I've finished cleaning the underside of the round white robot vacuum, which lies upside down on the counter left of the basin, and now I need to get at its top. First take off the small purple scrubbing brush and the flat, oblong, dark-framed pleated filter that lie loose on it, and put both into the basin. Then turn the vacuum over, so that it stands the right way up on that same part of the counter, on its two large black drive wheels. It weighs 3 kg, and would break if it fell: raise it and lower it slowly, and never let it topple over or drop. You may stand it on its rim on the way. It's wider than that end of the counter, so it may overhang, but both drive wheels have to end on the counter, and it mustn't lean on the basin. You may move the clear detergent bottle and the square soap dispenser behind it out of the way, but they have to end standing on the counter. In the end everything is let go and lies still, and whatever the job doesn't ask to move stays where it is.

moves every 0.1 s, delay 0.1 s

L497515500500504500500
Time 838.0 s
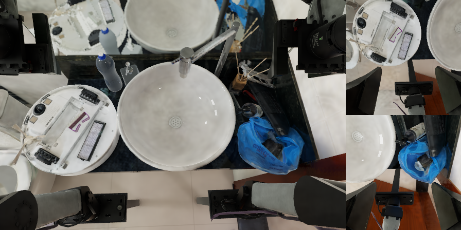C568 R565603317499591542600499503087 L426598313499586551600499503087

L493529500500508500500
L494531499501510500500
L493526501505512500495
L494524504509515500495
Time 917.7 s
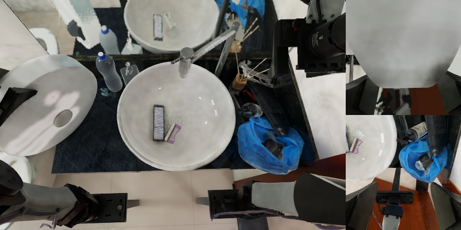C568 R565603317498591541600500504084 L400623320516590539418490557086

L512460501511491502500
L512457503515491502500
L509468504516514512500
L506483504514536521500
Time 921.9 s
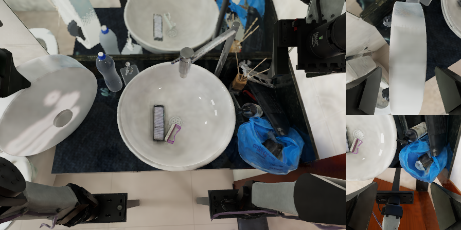C568 R565603317498591541600500504084 L402615321535572560584504446086

L499521497505505492500
L502514501506505495500
L503510503507505497500
L503507503507504499500
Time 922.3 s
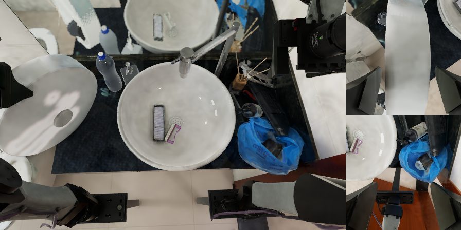C568 R565603317498591541600500504084 L401622319542568560583499444086

L503507502506503499500
L502504502505502500500
L502502502505502500500
L502501502505502500500
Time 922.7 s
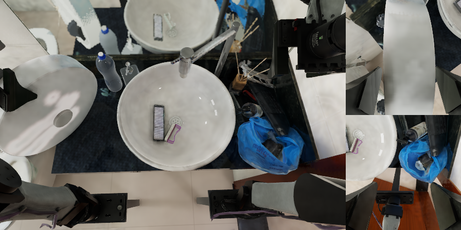C568 R565603317498591541600500504084 L401626320544565562581500442086

L503503500505502500500
L503501500505501500500
L503498500504501500460
L503493500504501501460
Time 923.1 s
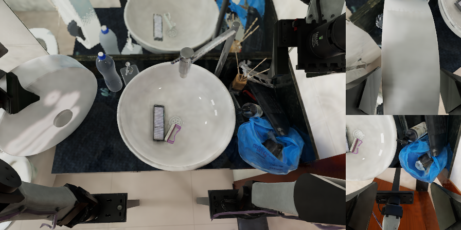C568 R565603317498591541600500504084 L400629320545563563581501441072

L503492500503501501460
L505492499502501500460
L505492499502501500460
L505492499502501500460
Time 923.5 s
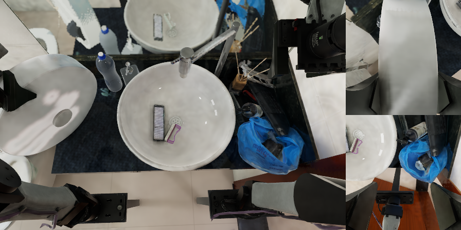C568 R565603317498591541600500504084 L400629320545563563581502441065

L505492499
L505492499
L505493499
L505493499
L504493499
L504493500
L503493500
